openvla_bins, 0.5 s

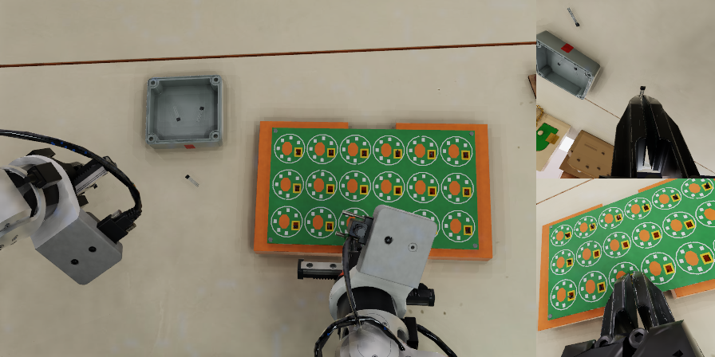R 91 50 661, 8 -57 82, 100 2 -9, 3. L -179 -1 674, 17 -13 98, -80 56 22, 2. Camera 690, -8 -26 -96

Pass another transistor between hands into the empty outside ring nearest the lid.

124 124 110 138 113 118 30 174 127 104 131 174 73 0
